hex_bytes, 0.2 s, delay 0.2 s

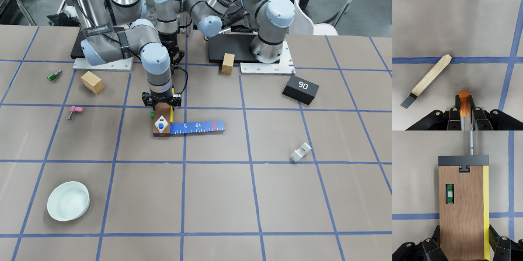R -90 781 556, 0 99 12, 100 -1 2, 71. L -79 778 761, 2 97 -26, 100 -1 1, 14. Camera 803, 4 86 51, 100 -5 0

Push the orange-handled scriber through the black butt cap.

800800800800800800A5A7AA7FF818800800800FFF
